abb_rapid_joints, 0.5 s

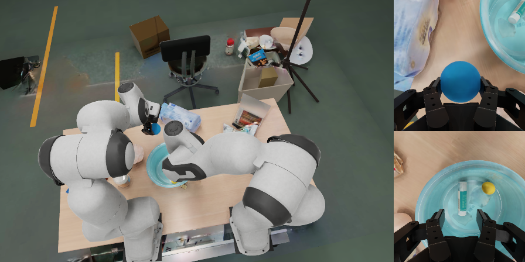R joints 19 -8 31 -154 7 147 140, 273 56 135, 0 0 -100, -62 79 0, 50. L joints 11 4 -16 -141 -14 143 65, 466 188 126, -4 -16 -99, -97 24 0, 53. Camera -123 -5 1179, 46 -3 -89, -7 -100 -1
T_ROB_R: MoveAbsJ [18.8,-7.7,30.6,-154.0,7.2,147.3,139.9], vmax, fine, tool0;
T_ROB_R: g_MoveTo 50.2;
T_ROB_L: MoveAbsJ [10.8,4.4,-15.7,-141.3,-14.0,142.9,65.5], vmax, fine, tool0;
T_ROB_L: g_MoveTo 52.5;

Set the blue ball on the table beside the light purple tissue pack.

T_ROB_R: MoveAbsJ [18.4,-7.2,31.2,-153.6,6.3,147.3,141.5], vmax, fine, tool0;
T_ROB_R: g_MoveTo 50.3;
T_ROB_L: MoveAbsJ [13.0,19.4,-13.1,-130.8,-8.7,145.7,72.4], vmax, fine, tool0;
T_ROB_L: g_MoveTo 12.1;
